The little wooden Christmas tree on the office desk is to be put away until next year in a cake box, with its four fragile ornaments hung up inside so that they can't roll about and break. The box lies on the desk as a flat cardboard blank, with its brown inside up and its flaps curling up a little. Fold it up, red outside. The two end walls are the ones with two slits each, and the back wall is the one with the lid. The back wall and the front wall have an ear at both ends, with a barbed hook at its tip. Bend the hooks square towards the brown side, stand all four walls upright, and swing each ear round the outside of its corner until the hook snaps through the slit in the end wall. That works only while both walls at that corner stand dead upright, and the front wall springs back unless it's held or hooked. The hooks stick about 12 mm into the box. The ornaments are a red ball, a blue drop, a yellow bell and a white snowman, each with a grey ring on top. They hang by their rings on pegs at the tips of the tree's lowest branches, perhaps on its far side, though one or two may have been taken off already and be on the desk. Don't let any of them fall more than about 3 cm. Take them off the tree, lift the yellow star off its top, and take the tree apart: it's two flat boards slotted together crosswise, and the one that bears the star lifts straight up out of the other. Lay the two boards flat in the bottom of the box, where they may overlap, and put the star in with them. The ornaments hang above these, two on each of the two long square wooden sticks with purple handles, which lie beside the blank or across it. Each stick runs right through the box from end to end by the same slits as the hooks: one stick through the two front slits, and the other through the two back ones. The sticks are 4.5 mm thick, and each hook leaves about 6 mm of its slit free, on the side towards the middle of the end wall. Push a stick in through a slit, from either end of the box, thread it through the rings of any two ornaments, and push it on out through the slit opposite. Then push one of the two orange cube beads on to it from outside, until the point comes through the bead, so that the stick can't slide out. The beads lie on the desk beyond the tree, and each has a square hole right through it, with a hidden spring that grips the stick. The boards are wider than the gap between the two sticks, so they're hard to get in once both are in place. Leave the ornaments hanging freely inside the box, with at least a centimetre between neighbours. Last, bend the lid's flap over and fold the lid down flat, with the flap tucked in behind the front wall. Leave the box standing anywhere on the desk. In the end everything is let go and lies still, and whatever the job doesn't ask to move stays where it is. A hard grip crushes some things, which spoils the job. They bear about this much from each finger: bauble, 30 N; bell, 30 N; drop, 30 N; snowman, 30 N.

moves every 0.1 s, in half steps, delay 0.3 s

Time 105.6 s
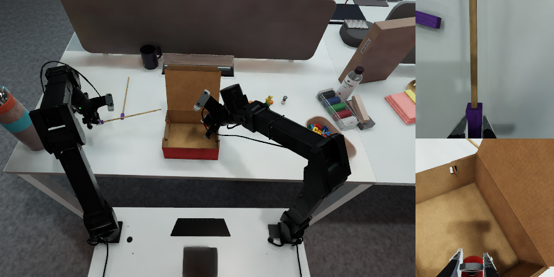C557 R500681391441569542547487587018 L397702400517598506529500404011

R450508501500498497500 L494498487498522497490
R440510504500496497500 L494498487498526497490
R426514497500494497500 L492498483496528498490
R452510497 L494498487496520498490
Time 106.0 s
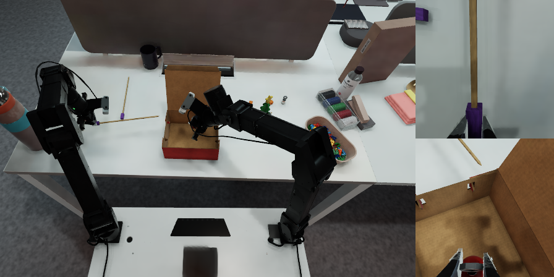C557 R488683391440570539543486589018 L394702398518598504516501401011

R457508501500498497500 L504498489497512500490
R457508504500498497500 L511500491
R453510499500496497500 L511498491
R465510497 L509492495
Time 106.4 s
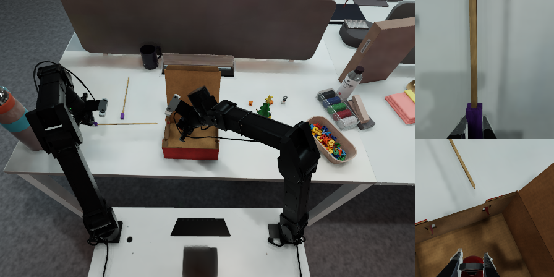C557 R477686390439570536539486591018 L393701397518598501505500400011

R473506501500500497500 L508492497
R478504502 L506494495
R483504501500500497500 L506494495
R493502501 L510494497
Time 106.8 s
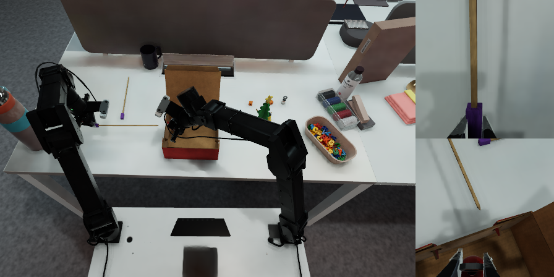C557 R469687390439571535536486592018 L394702396518598500503500400011

L516494498
L520494497
L519494495
L515494496
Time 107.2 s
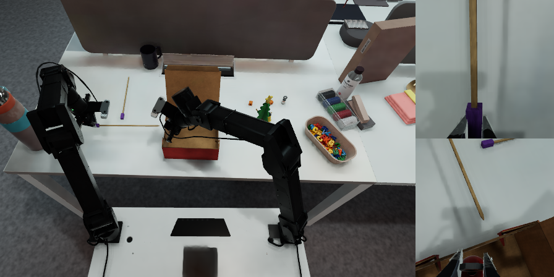C557 R467688390439572534535486593018 L395702396518598500503499400011

L508494497
L503494498
L502494496
L503494498
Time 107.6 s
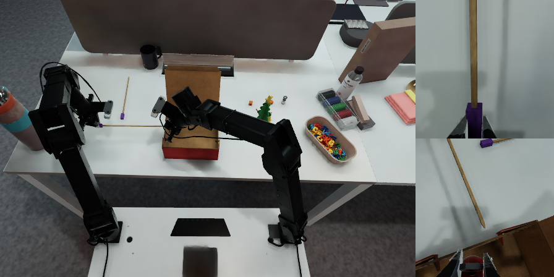C557 R467688390440572535535485592018 L398702396518598500503499400011

L503494498
L503494498
L502496496
hold
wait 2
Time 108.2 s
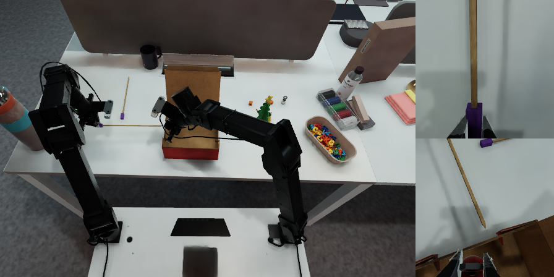C557 R467688390440572535535485592018 L398702396518598500503499400011

hold
L502500506
L503500510
L504502515
L504506512
L503506508
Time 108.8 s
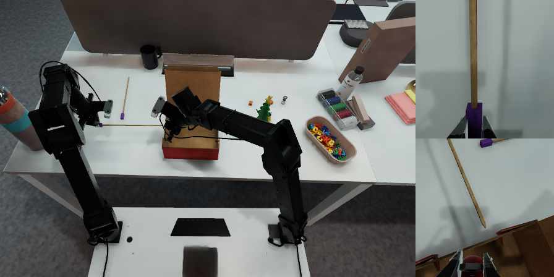C557 R467688390440572535535485592018 L398700397518598501503500400011

L501506502
L500508500
L500508500
L501508502
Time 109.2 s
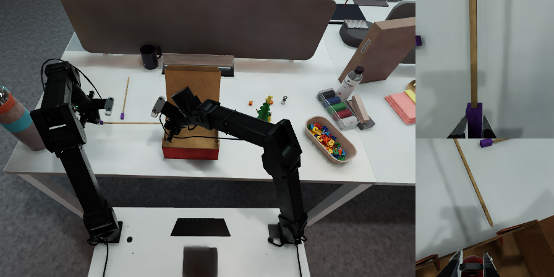C557 R467688390440572535535485592018 L398700399518598501503500400011

L501508502
L500504500
hold
hold
L502500503
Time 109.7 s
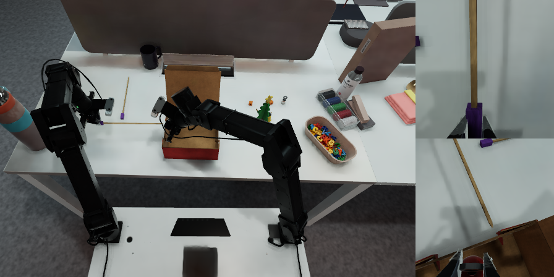C557 R467688390440572535535485592018 L398701398518598500503499400011

L502500503
hold
hold
hold
hold
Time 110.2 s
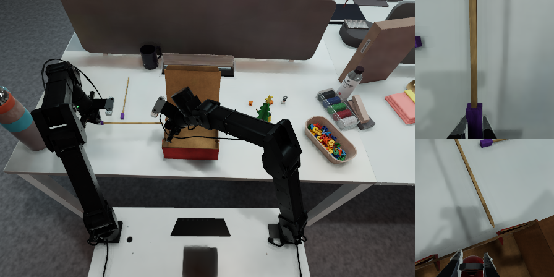C557 R467688390440572535535485592018 L398701399519598500503499400011

L508502501
L516502500
L518502501502500499490
L517498502
L515492503
L517492502
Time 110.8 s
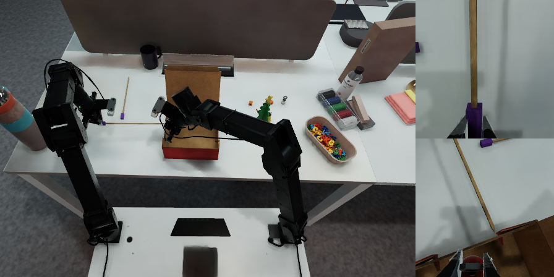C557 R467688390440572535535485592018 L400702399519598499503498400011

L518494501
L517496502
L514496502
L514494502
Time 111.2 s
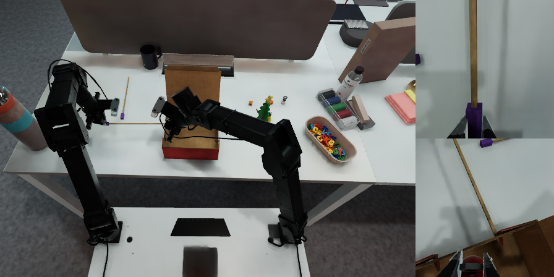C557 R467688390440572535535485592018 L404702399520598499503498400011

L511494501
L511494501
L512496503
L510494503
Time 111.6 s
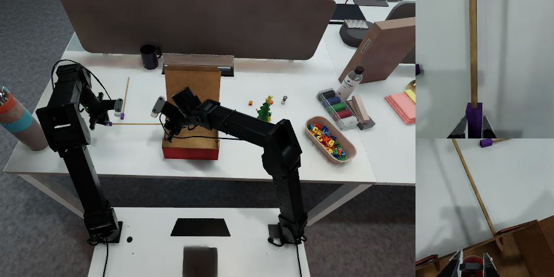C557 R467688390440572535535485592018 L407702398519598499503498400011

L506494501
L501494502
L498496501
L498496501
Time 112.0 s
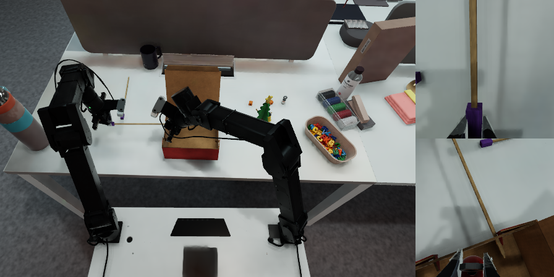C557 R467688390440572535535485592018 L409702399519598499503498400011

L498496501
L500496500
hold
hold
hold
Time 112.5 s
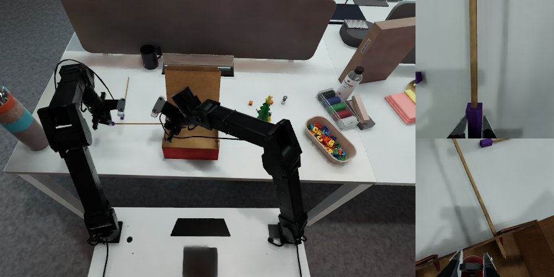C557 R467688390440572535535485592018 L409702399519598500503499400011

hold
R528500506510490500500 L510506510499504496490
R558500513520482499500 L522510518499508493490
R554494511521480501500 L525514519500510490490
R556486519527480505500 L535520508497506487490
R557488514528476503500 L541522501499504486490
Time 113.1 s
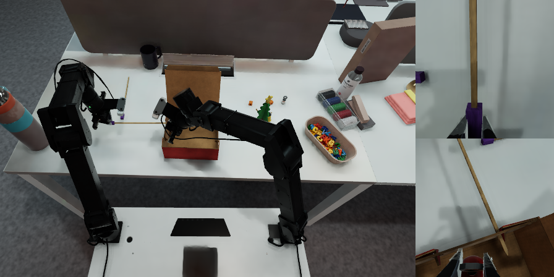C557 R471690390439572534530482593018 L410701400521598501502500400011

R549490510524478501500 L536522500499502488490
R543488512525478503500 L538520500499500488490
R535492508525476503500 L538518500499500486490
R533492510524478501500 L538516500499500486490
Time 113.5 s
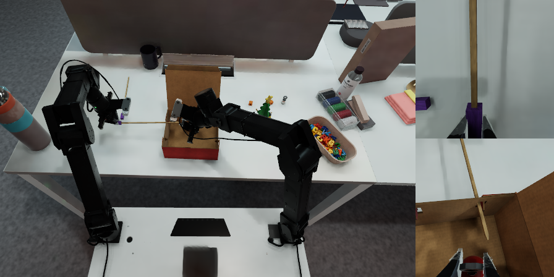C557 R484689394435566538522469592018 L417705401528596499498500400011

R526490510527480499500 L522508503499500493490
R519490508527480499500 L508506501
R515492509526482500500 L502504499
R508494504517486502500 L500504500
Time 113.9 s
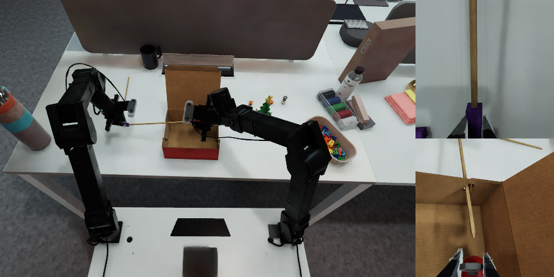C557 R490689396431561538512458590018 L422707401534594499498500400011

R502492506520484499500 L500504500
R502492509527482499500 L500504500
R502494509524484499500
R500498510524482499500
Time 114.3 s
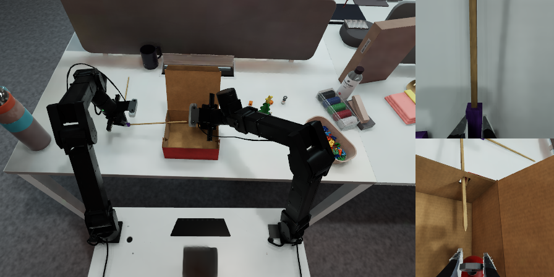C557 R492688398428557539504446584018 L423707401534594499498500400011

R499500511529478498500
R499502508524482499500
R498500501513490500500
R498498497506494501500
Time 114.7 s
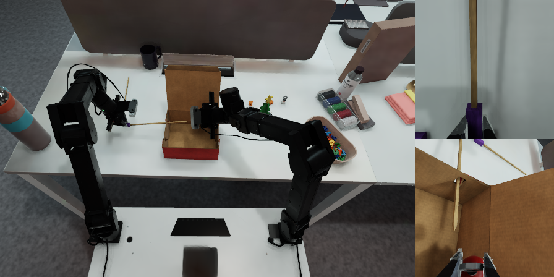C557 R493687401424551540494432573018 L423707401535594499498500400011

hold
R500502497
hold
hold
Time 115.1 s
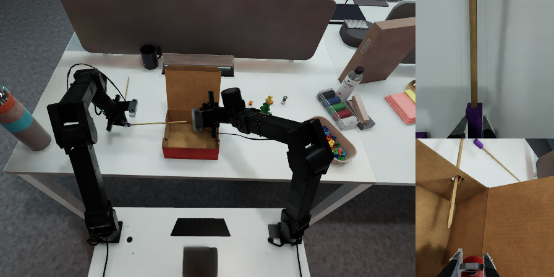C557 R493687401423549540491428569018 L423707401535594499498500400011

hold
hold
hold
R487518500
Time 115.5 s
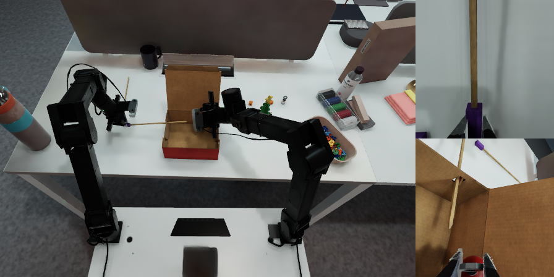C557 R493687401422549540490428569018 L423707401535594499498500400011

R478532502
R476538501
R487520503
R490514503
R490514503
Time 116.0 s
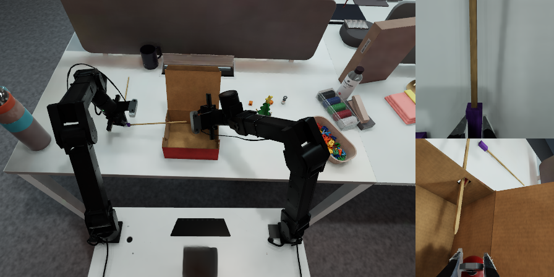C557 R490691401422549539489428569018 L423707401535594499498500400011

R488520501
R490516503
R490514503
R491512502
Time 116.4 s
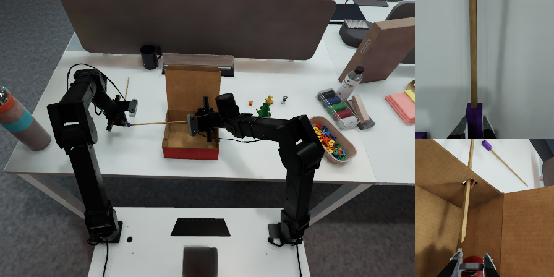C557 R488695401422549539489428569018 L423707401535594499498500400011

R492512503
R492510503
R497506502
hold
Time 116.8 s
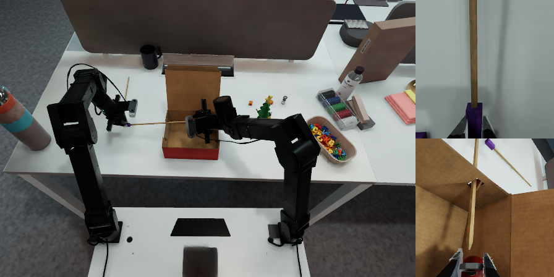C557 R486697401422549539489428569018 L423707401535594499498500400011

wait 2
R492500503500504500500
R484502505
R480502503
R481502502
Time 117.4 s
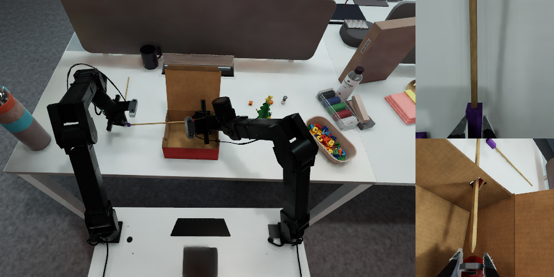C557 R486698401422549539490428569018 L423707401535594499498500400011

R482500504
R482500504
R490500503
R490500503
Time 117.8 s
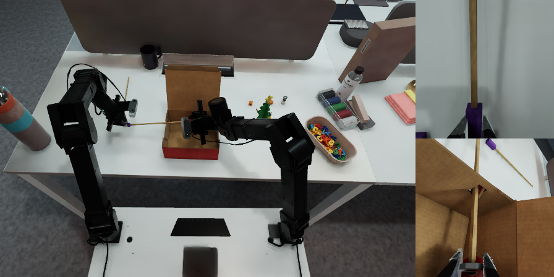C557 R482699401422549540490428569018 L423707401535594499498500400011

R487500503
R488500501
R496500501
hold
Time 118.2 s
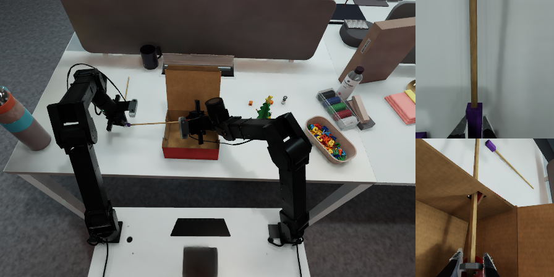C557 R480699402422549540490428569018 L423707401535594499498500400011

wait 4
R497498502 L519498498
R491500502 L537494499
R490502500 L551490500
R488500497 L551486500
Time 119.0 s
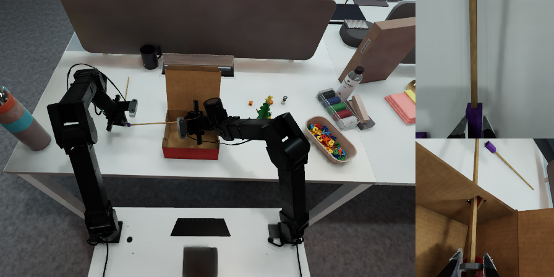C557 R479699402423549540490428569018 L423708401535594498498499400011

R489500499 L548488500
R490502500 L547488501
R494502499 L530490502
R494502499 L526490500502498499490
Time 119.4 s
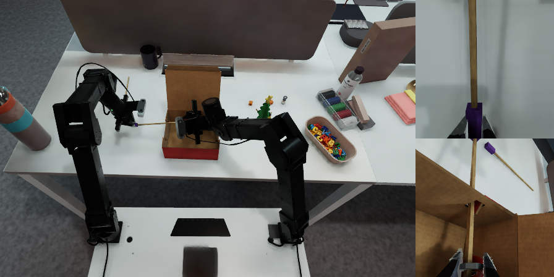C557 R477700402422549540490428569018 L433706401535594498498499400011

R494500499 L527490499
R493500498 L531490501
R495502497 L521492501
R496502498 L516492500
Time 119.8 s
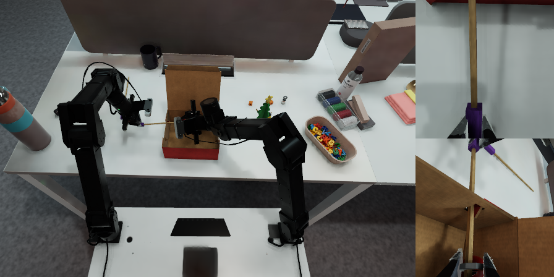C557 R476700402423549540490428569018 L438706401535594498498498400011

R494500499 L517492502
R494500499 L520492502
R496502498 L520492502
R496500498 L517492502
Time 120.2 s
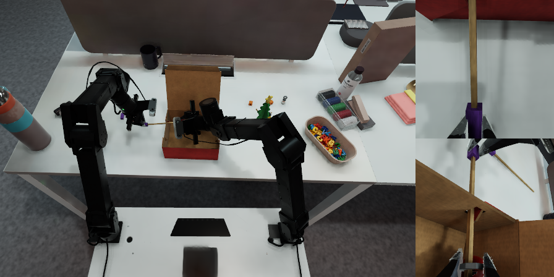C557 R476700402423549540490428569018 L442705401535594497499498400011

R494500499 L517490502
R496500498 L511490501
R499500498500500500516 L507492502
R499500498500500500516 L502494503
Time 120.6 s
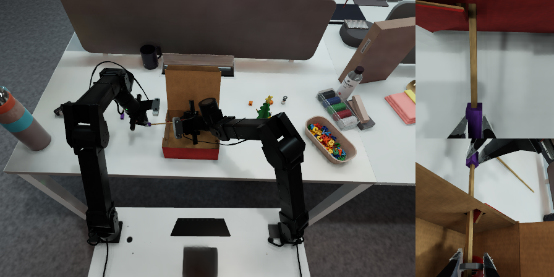C557 R475700402423549540490428569018 L445705401535594497499498400011

R499500498500500500511 L501494502
L501494502
L501494502
L502496503
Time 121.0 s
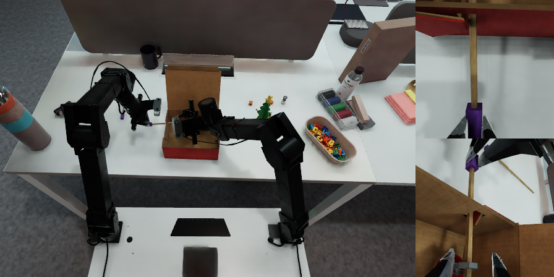C557 R475700402423549540491428569033 L446705401535594497499498400011

hold
hold
hold
hold
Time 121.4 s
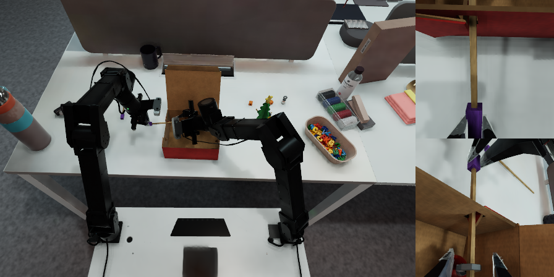C557 R474700402422549540490428569033 L446704401535594498499499400011

hold
R507476489
R513454477
R516436469
R520434467
R539452469491508502523
R556462471489514506523
R566468474486518508513
